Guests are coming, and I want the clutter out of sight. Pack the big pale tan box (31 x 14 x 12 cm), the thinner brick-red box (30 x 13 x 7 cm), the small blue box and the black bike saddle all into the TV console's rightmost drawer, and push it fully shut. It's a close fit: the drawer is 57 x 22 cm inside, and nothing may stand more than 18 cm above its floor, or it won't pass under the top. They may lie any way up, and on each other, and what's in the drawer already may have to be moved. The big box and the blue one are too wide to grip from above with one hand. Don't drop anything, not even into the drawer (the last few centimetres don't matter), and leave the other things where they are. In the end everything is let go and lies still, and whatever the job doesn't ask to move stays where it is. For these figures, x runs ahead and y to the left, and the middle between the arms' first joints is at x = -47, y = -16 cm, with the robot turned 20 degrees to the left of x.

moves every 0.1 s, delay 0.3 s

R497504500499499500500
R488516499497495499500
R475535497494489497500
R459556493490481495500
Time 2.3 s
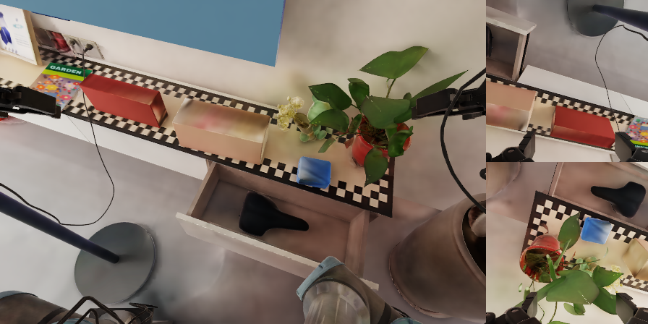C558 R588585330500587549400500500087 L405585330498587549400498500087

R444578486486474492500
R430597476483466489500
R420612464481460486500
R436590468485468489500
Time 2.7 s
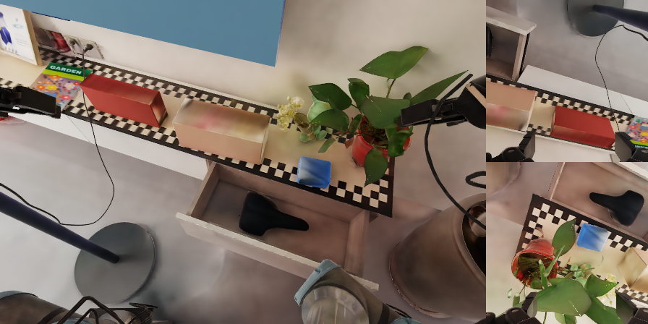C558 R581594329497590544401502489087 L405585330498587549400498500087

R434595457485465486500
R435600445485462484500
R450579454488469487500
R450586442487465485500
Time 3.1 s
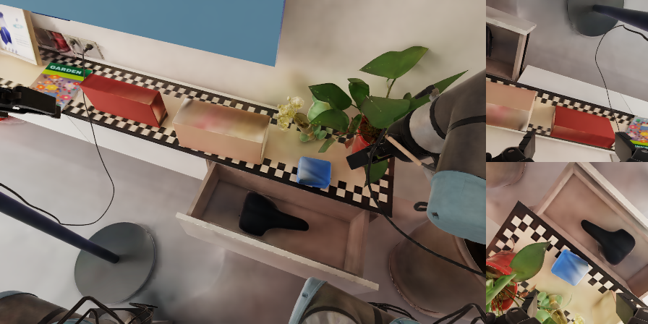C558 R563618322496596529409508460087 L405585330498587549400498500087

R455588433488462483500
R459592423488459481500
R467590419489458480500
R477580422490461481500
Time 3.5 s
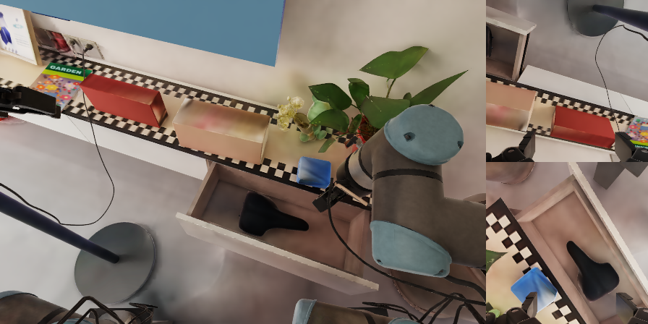C558 R550639309501598517425512435087 L405585330498587549400498500087

R486566433492467483500
R493548449495475487500
R497531467497484492500
R499517481498490495500
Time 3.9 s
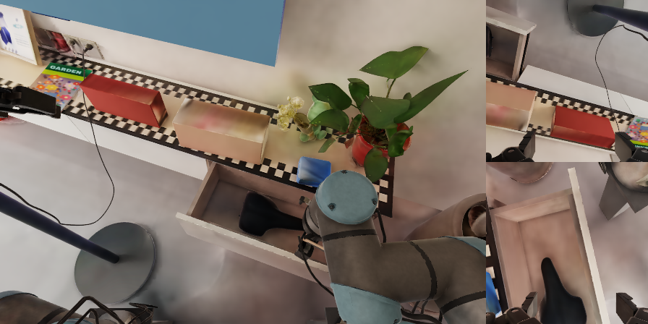C558 R541660291512599510454514413087 L405585330498587549400498500087

R500509490499495498500
R500504495
R500502498
hold
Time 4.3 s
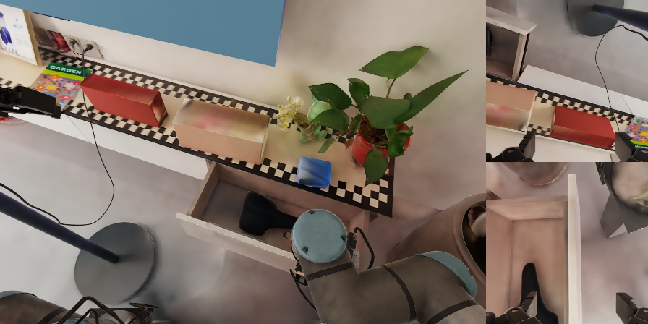C558 R540667283517598509467514407087 L405585330498587549400498500087

hold
R499500503
R498502509
R496506519
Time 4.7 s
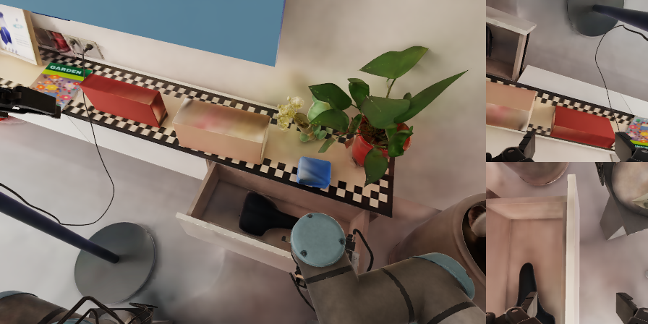C558 R540668282517598509468514406087 L405585330498587549400498500087

R494512531
R493518543500499500500
R492527554
R491536562499498500500
R492546567
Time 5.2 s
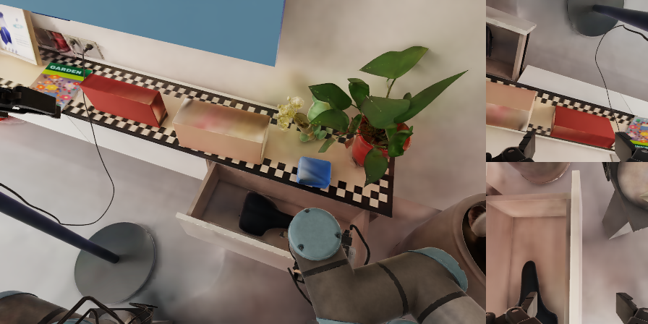C558 R540670287517598509468514406087 L405585330498587549400498500087

R493556569499498501500
R495566568
R498574565499498501500
R500580558
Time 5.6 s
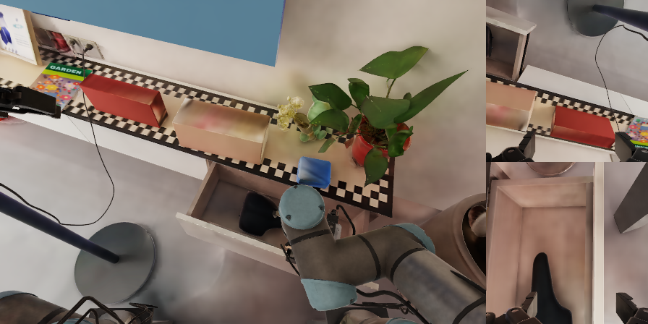C558 R538679302517598509469514406087 L405585330498587549400498500087

R503583550500498501500
R505582541
R506578532500498501500
R506570524
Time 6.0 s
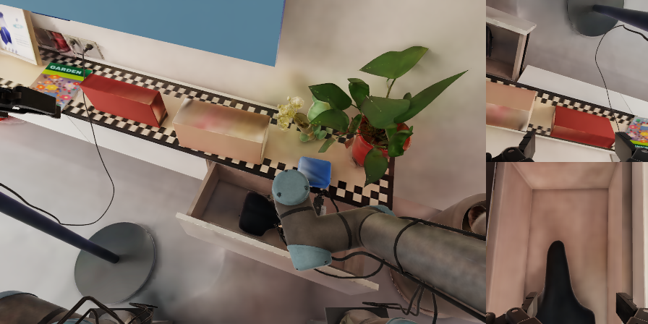C558 R537696317516598508471513405087 L405585330498587549400498500087

R506559516
R505544511
R503529506
R502517504
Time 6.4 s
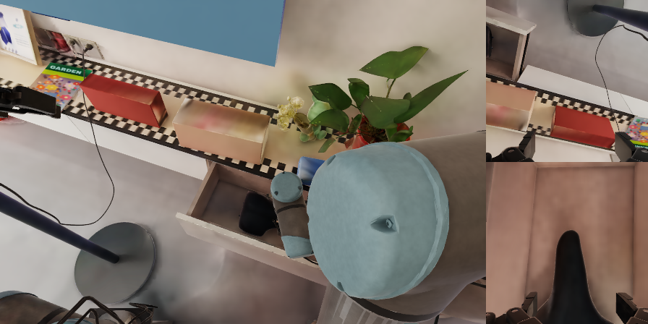C558 R539714324515598509473513405087 L405585330498587549400498500087

R501509502
R501505502
R501503501
R500502501
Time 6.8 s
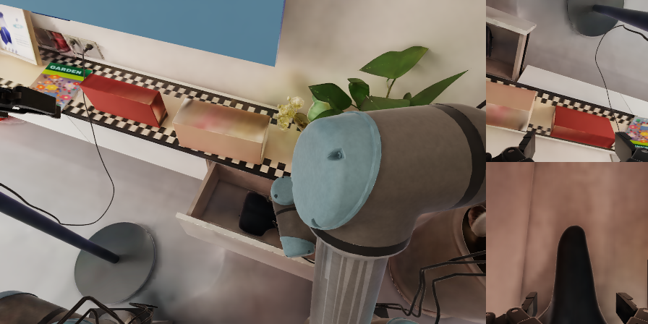C558 R540720326515598509473513405087 L405585330498587549400498500087

hold
hold
hold
hold
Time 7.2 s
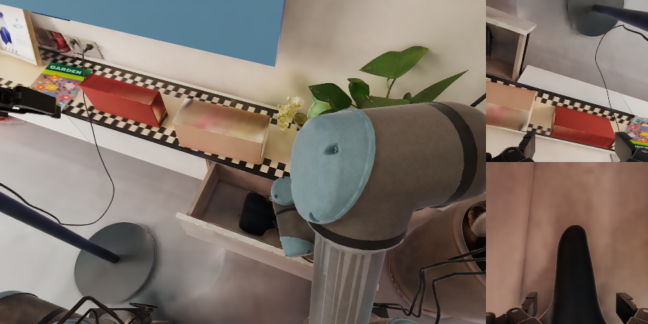C558 R540722326515598509473513405087 L405585330498587549400498500087

R501504500499500500500
R501508500498500500500
R501512500497500501500
R501515500496500501500
R501518499496500501500
R501519499495500501500
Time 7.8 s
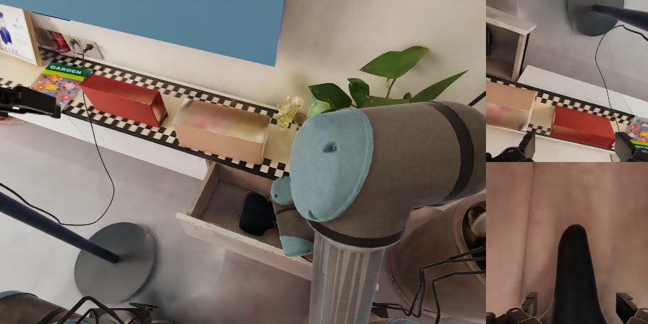C558 R540723326515599508472512405087 L405585330498587549400498500087

R501520499495500501500
R501520499496499501500
R501518499496499501500
R501516499497499501500
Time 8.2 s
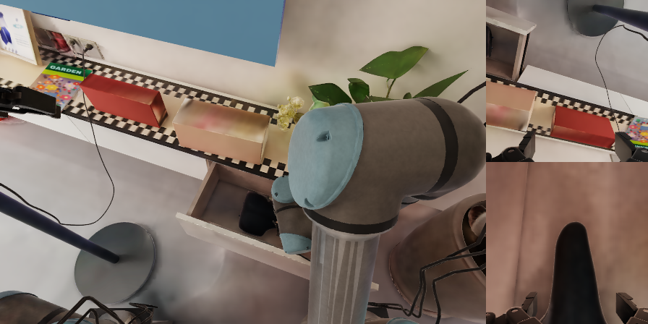C558 R540726326514599505472509404087 L405585330498587549400498500087

R500515500497500501500
R500513500
R500512500497500501500
R500511500
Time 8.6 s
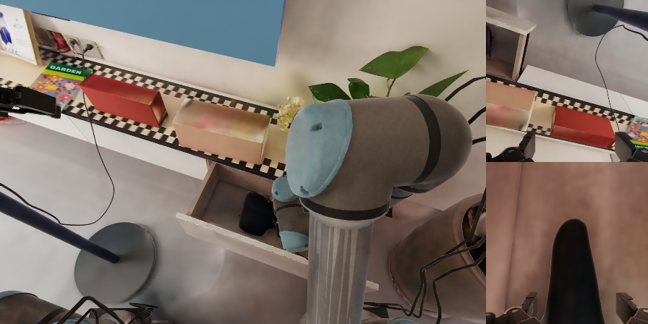C558 R540731326513599501473505404087 L405585330498587549400498500087

R500510499
R500510499
R500509499498500500500
R500508500
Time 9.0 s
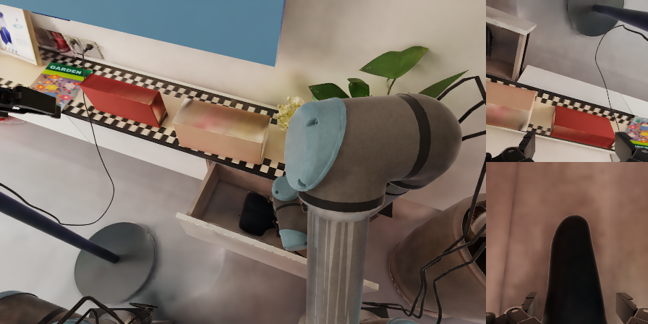C558 R540734326512599499472503404087 L405585330498587549400498500087

R500507500
R501506499
R501505499498500500500
R501505499
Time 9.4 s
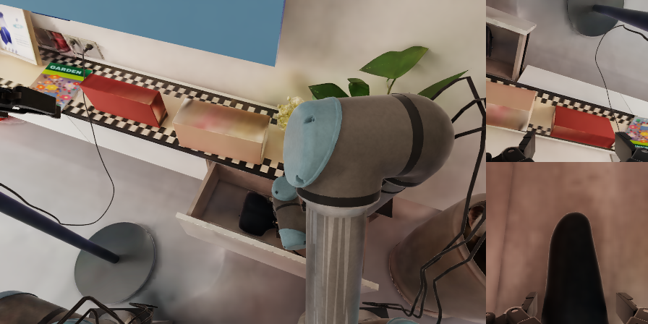C558 R540736326512599498472502404087 L405585330498587549400498500087

R500505500
R500505500
R500505500
R500504499499500501500
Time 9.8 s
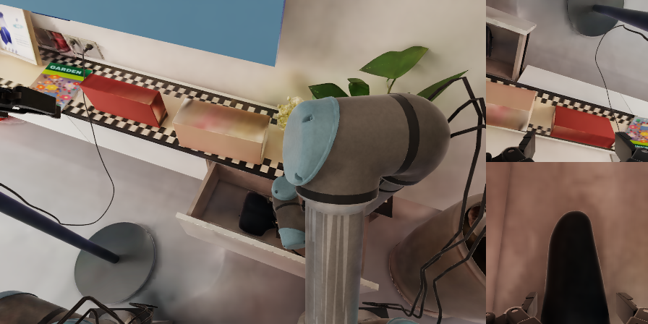C558 R540737326512599497472501404087 L405585330498587549400498500087

R500504499
R500504500
R500504500499500500500
R500504500
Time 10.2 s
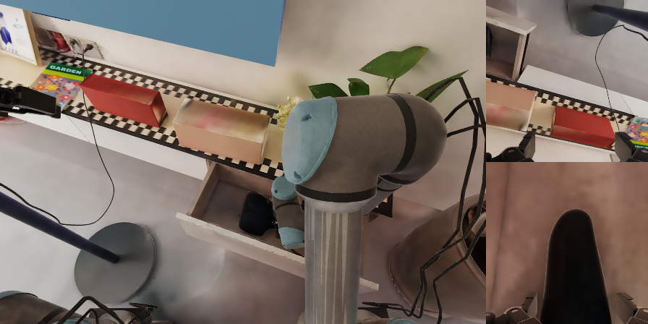C558 R540738326512599496472500404087 L405585330498587549400498500087

R500504500499499500500
R500504499
R500503499
R500502499
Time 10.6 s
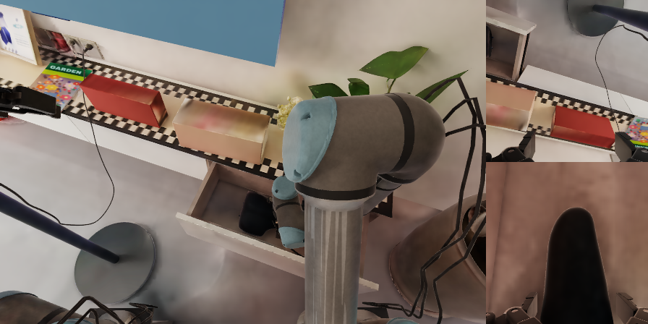C558 R540739326512599496472499404087 L405585330498587549400498500087

hold
hold
hold
hold
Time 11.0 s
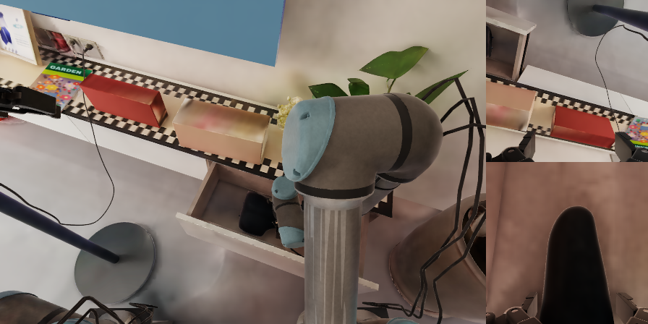C558 R540740326511599495473498404087 L405585330498587549400498500087

R500500500500500500460
R500500500500500500460
R500499500500500500460
hold
R500499500500500500460
R500499499499500500460
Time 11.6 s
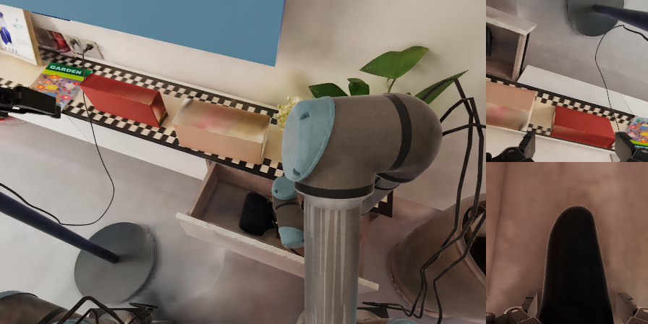C558 R540740326511599495473498404082 L405585330498587549400498500087

R500495498500500502460
R499490497501500503460
R499486497502500505460
R498482497503500506490
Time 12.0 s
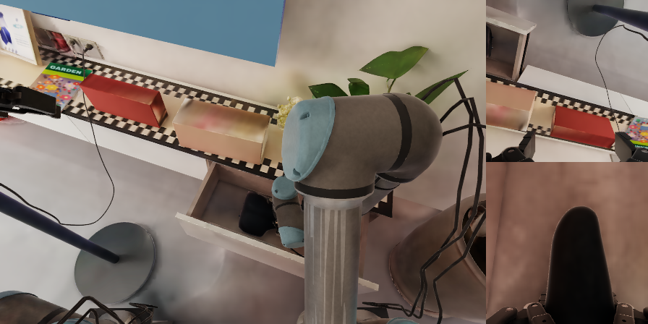C558 R540740326511599495473498404060 L405585330498587549400498500087

R498480497503500506490
R498480497503500507490
R498479497503500507490
R498479497503500507490
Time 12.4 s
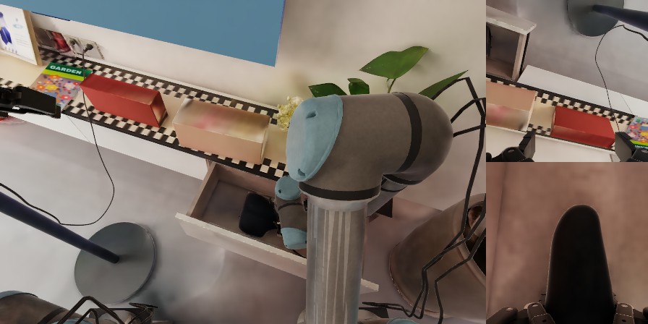C558 R540737325507600496473499404060 L405585330498587549400498500087

R498480497503500505490
R498480497502500503490
R498481496
R498481496
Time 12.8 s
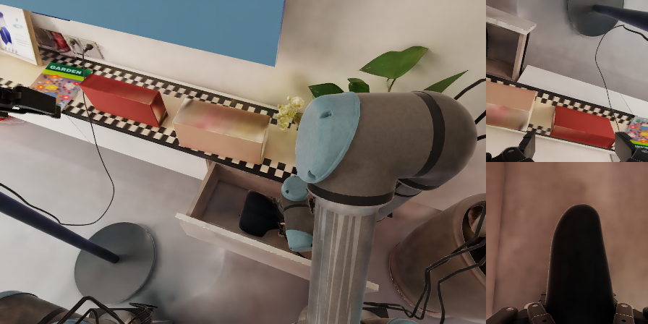C558 R539732324502600499473499404060 L405585330498587549400498500087

R499485497
R499490498
R499494499
R499496499
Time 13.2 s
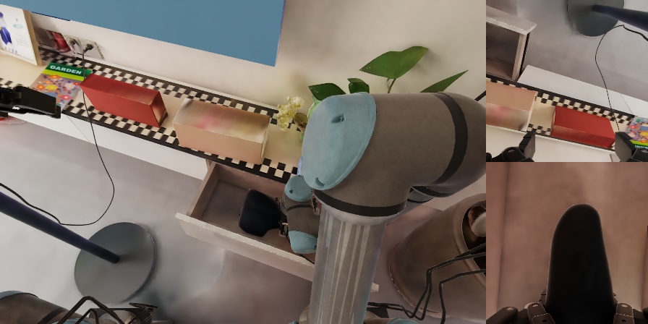C558 R539728323501600500473500404060 L405585330498587549400498500087

R499498500
R499498500
hold
hold
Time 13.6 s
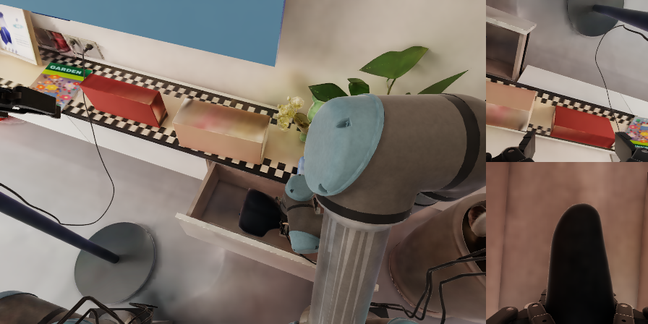C558 R539727323500600500473500404060 L405585330498587549400498500087

hold
hold
hold
hold
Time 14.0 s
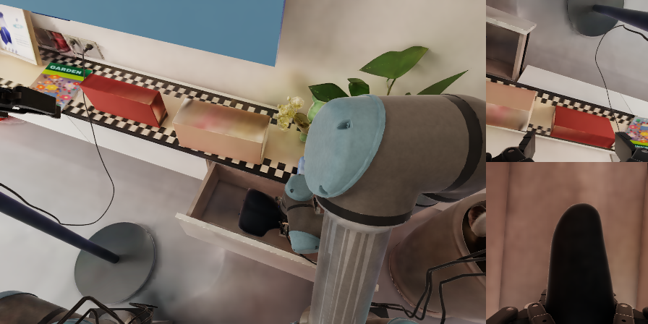C558 R539726323500600500473500404060 L405585330498587549400498500087

R500498500500501500490
R498492499500503501490
R495482497500506501490
R491470494500510501490
R487458490501514501490
R484447485501518501490
R482438478501522501490
R480432470501525501490
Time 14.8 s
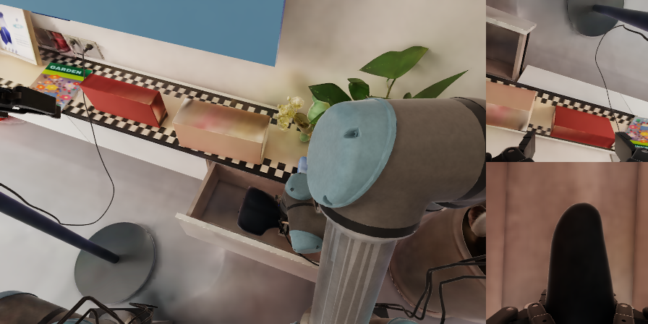C558 R537721322500600500467500405060 L405585330498587549400498500087

R480428462501527502490
R480427454501529502490
R482428446500530503490
R484432439500531503490
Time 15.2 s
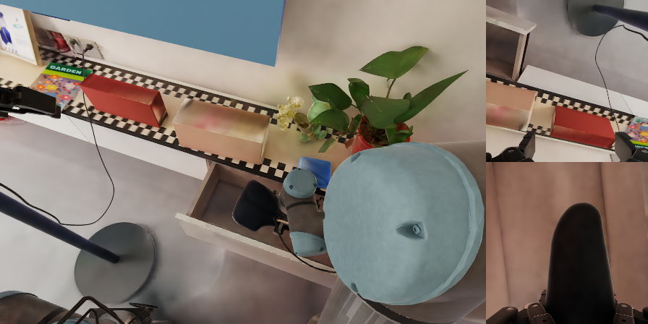C558 R533706317499600501450500413060 L405585330498587549400498500087

R486437434500532503490
R489444430500531503490
R492452429500530502490
R495461430500529502490
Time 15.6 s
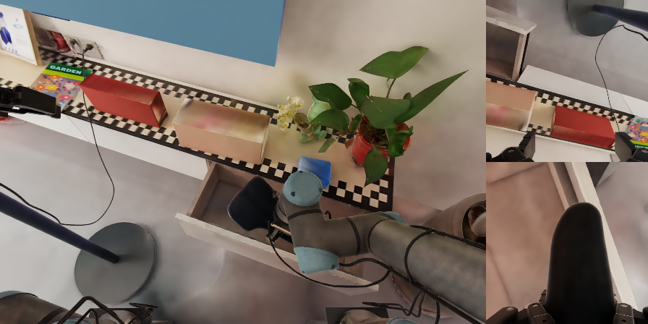C558 R528690306497600502432500426060 L405585330498587549400498500087

R498469434500526502490
R500476440499524502490
R501483448499520502490
R501488458499516502490
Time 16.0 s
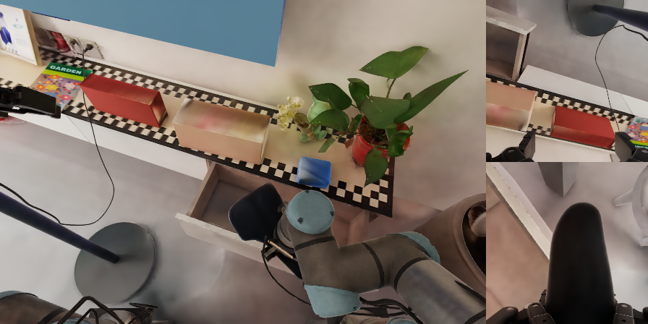C558 R525677287496600503414498448060 L405585330498587549400498500087

R501492470499512501490
R501496481500508501490
R501498489500504500490
R501499494
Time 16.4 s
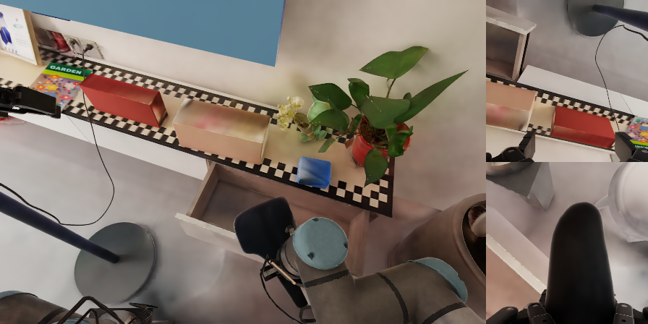C558 R525673276495600503408496461060 L405585330498587549400498500087

R500500497
hold
hold
hold
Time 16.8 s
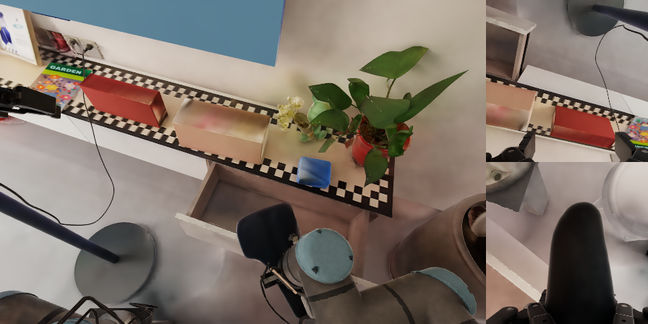C558 R525672273494600504406496466060 L405585330498587549400498500087

R501500501500501500490
R501501503500504500490
R501501507499508500490
R502502511499514500490
R503503515499520501490
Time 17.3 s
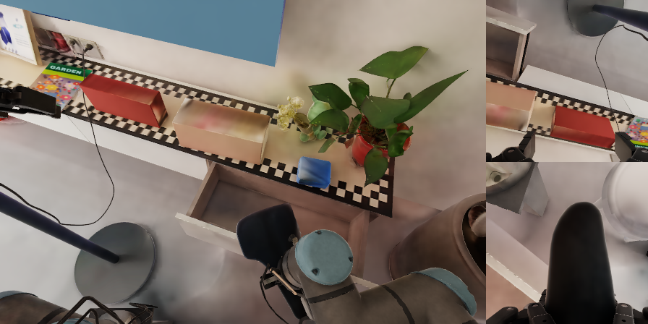C558 R525672272495600504406496466060 L405585330498587549400498500087

R504504520499526501490
R505505524499531501490
R506506528498536500490
R507508531498540500490
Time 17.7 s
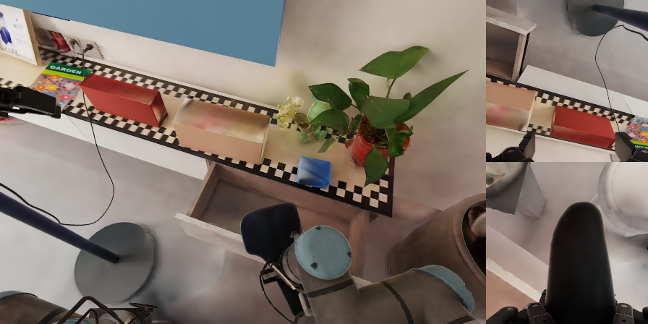C558 R526673275495600503402496478060 L405585330498587549400498500087

R509509534498543500490
R511511536498547500490
R513512537498549500490
R514514538498551500490
